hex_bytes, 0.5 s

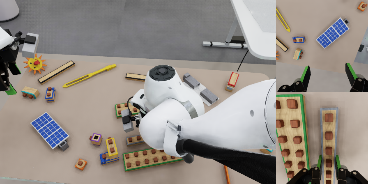R 64 719 377, 0 100 0, -22 0 98, 32. L -378 472 424, 0 100 0, 19 0 -98, 81. Camera 738, 0 77 64, 100 0 0

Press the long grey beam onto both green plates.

7F97FB5E580B7FD7FEFF17FF804802800800800146
